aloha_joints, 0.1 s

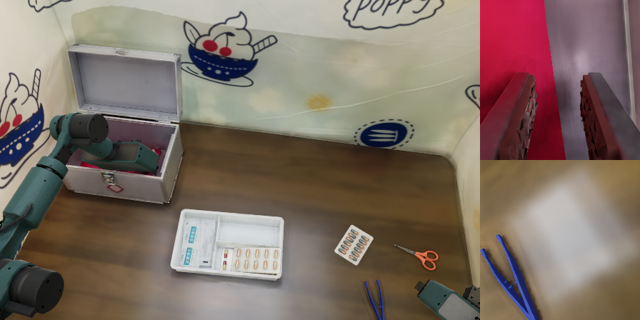R joints 96 -99 78 131 -14 -104 -140, 329 -412 105, 56 1 -83, -48 -81 -34, 86. L joints 18 107 -95 -20 -10 72 -2, 650 201 39, 26 -39 -88, -22 -91 34, 18. Camera 63 -44 924, 58 2 -82, 4 -100 0
[0.310, 1.869, -1.650, -0.350, -0.167, 1.261, -0.028, 0.21, 1.668, -1.731, 1.361, 2.289, -0.237, -1.813, -2.450, 1.00]

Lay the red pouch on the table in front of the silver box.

[0.311, 1.869, -1.650, -0.345, -0.166, 1.256, -0.031, 0.21, 1.668, -1.731, 1.361, 2.289, -0.237, -1.813, -2.450, 1.00]
